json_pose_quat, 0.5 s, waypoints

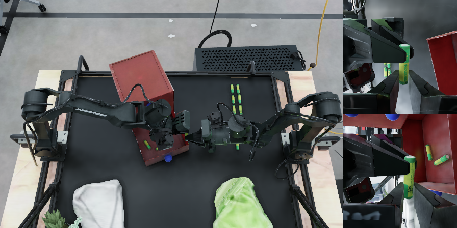R 21 -55 118, 1 97 -23, 0 -23 -97, 9. L 48 -43 122, 3 -77 -64, 1 64 -77, 9. Camera -309 -5 1037, 42 1 -91, 1 -100 -1
{"right": {"position": [0.021, -0.055, 0.118], "rotation": [0.620, -0.785, 0.001, -0.005], "gripper": 0.009}, "left": {"position": [0.048, -0.043, 0.122], "rotation": [0.013, -0.003, 0.906, -0.423], "gripper": 0.009}}

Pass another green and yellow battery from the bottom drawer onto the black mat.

{"right": {"position": [0.021, -0.058, 0.118], "rotation": [0.617, -0.787, 0.001, -0.005], "gripper": 0.000}, "left": {"position": [0.048, -0.039, 0.126], "rotation": [0.011, 0.002, 0.906, -0.424], "gripper": 0.021}}
